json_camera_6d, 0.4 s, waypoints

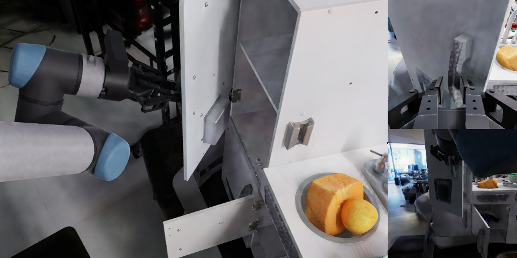R -38 -76 835, 87 11 47, 26 71 -66, 24. Camera 807, 0 -68 -74
{"arm": {"position": [-0.038, -0.076, 0.835], "rotation": [0.409, -0.697, -0.588, 0.264, 0.708, -0.655], "gripper": 0.024}}

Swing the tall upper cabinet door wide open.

{"arm": {"position": [-0.065, -0.095, 0.852], "rotation": [0.417, -0.661, -0.624, 0.149, 0.726, -0.671], "gripper": 0.024}}
